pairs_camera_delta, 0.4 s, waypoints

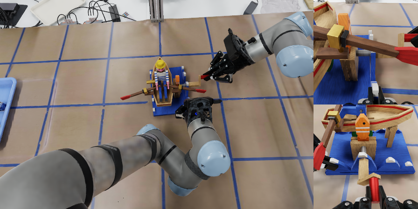R 195 -109 713, -65 36 66, -8 -91 41, 15. L 127 -6 714, -4 -46 89, 99 -10 -1, 10. Camera 698, -5 -41 -91

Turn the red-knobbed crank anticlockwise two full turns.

R: position x=+2 y=+19 z=-15 rotation rx=-0.1 ry=+0.0 rz=+0.0 grip=-15 | L: rotation rx=-0.1 ry=+0.0 rz=+0.0 grip=-10
